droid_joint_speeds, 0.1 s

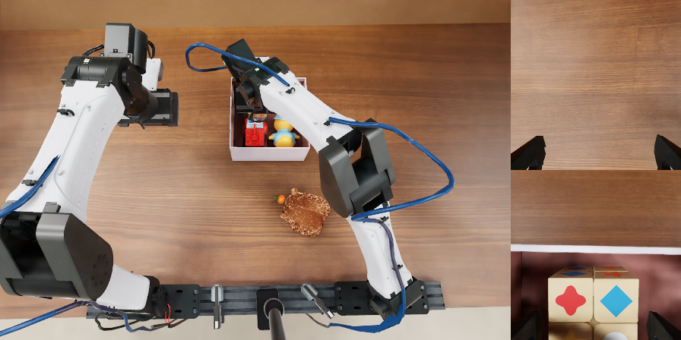R joints 33 139 117 -50 11 31, 474 14 51, 36 -1 -93, 0 -100 1, 67. L joints -3 100 87 -61 -2 -3, 383 232 167, 26 0 -96, -1 -100 0, 68. Camera 61 29 780, 30 -1 -95, -2 -100 0

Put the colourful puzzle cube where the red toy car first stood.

[0.02, -0.01, -0.03, 0.03, 0.01, 0.01, 0.32, 0.00, 0.00, 0.00, 0.00, 0.00, 0.00, 0.25]
